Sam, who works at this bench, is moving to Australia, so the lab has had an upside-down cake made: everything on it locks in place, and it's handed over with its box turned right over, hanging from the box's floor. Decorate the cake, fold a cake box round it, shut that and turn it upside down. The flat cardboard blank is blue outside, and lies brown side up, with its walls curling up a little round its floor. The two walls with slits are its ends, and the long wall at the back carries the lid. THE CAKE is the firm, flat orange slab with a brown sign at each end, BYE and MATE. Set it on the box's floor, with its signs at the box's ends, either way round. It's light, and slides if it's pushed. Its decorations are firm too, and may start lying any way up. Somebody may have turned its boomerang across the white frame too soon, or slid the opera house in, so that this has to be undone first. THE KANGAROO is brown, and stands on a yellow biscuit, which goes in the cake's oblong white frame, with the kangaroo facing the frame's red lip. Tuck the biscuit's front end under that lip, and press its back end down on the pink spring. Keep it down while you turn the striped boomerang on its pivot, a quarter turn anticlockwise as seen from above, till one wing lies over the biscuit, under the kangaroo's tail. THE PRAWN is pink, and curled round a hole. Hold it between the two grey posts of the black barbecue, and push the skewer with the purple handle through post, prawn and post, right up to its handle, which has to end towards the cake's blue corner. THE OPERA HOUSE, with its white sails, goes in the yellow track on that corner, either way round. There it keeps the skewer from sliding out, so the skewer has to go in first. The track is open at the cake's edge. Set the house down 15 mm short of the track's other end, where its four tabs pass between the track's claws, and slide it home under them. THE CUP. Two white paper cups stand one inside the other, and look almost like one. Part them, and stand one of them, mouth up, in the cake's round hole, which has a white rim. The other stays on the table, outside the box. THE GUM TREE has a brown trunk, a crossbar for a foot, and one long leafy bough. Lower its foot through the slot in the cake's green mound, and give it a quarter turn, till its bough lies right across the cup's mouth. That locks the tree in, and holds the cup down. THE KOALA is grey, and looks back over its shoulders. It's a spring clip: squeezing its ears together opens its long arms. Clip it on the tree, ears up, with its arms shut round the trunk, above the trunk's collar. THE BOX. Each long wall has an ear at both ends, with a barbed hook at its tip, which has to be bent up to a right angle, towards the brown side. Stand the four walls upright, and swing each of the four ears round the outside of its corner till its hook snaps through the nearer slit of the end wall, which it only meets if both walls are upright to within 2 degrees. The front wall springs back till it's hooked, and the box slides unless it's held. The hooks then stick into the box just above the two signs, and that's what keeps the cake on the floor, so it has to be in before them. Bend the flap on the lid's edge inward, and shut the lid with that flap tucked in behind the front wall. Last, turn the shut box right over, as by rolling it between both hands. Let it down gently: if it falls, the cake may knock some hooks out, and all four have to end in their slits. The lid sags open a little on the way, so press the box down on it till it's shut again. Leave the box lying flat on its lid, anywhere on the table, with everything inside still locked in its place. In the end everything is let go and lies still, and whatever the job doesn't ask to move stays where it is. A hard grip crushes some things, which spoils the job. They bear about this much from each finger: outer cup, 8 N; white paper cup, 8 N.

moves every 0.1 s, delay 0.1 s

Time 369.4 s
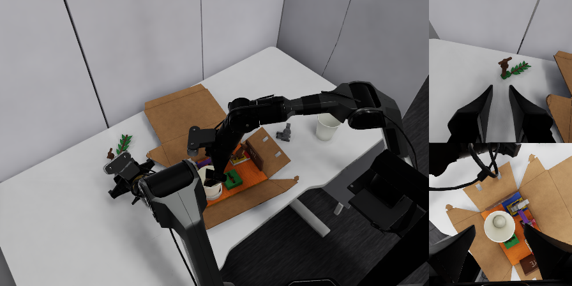C550 R496689391464593502504500600094 L431705402440545566570488571029

L499489510504502504500
L499491508503502504500
L499491508503502504500
L500493506502502503500
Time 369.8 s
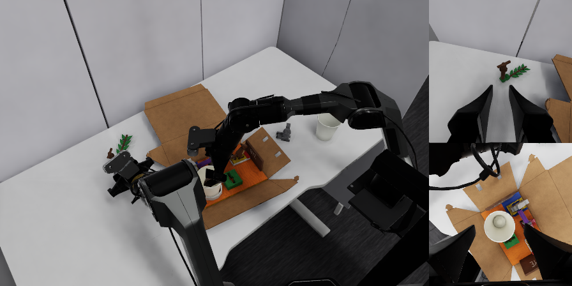C550 R496689391464593502504500600094 L430704404440542568570487570029

L501496504
L501498502
hold
hold
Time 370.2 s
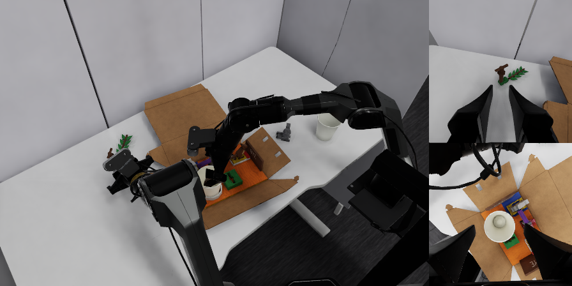C550 R496689391464593502504500600094 L430702405440540569571488569029

hold
L494503508
L489506514
L489507514
L489509510
L489510508
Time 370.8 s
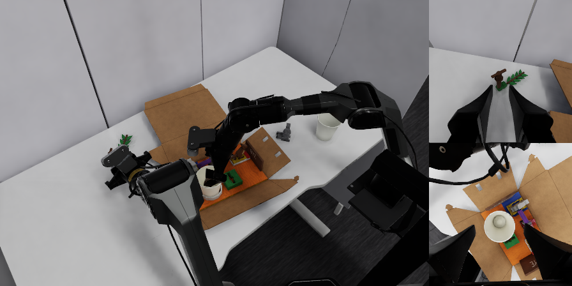C550 R496689391464593502504500600094 L428703410440538570572487568029

L490510507
L492508504
L493507502
L493506502
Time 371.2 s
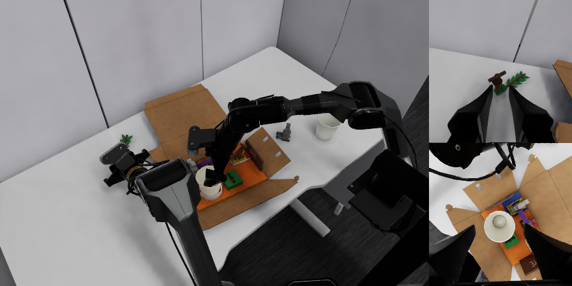C550 R496689391464593502504500600094 L425705413440538570572487568029

L492507502
L492507503
L492507502
L494505500
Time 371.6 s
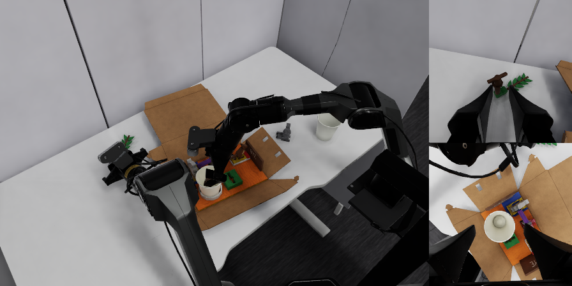C550 R496689391464593502504500600094 L424706415440539570572486568029

L496504498
L497503498
L498503497
L498503497
L498503497
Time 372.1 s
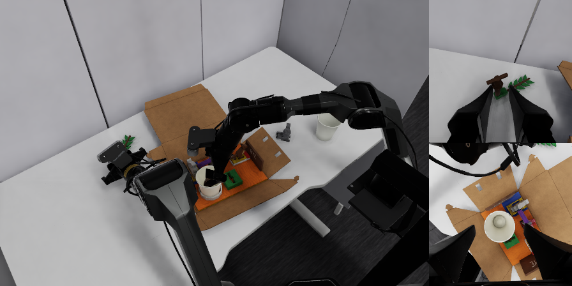C550 R496689391464593502504500600094 L423707415440539570572486568029

L498503497
L498502498
hold
hold
